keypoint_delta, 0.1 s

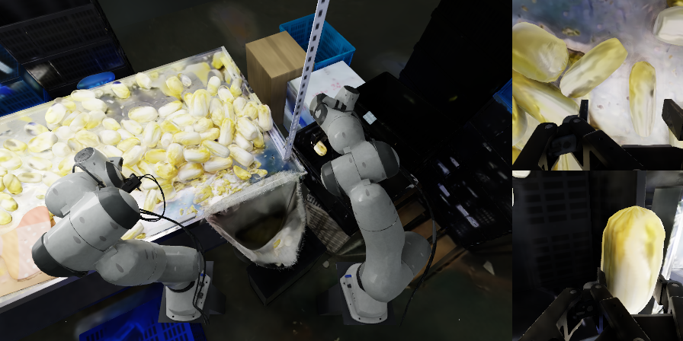R 275 1147 806, -28 95 -13, -82 -31 -49, 46. L -577 1095 508, 5 100 1, -68 4 -73, 74. Camera 1228, -2 87 50, 100 3 0

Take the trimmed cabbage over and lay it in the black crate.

R496499518474489479539514516 L485504498499499501489503498
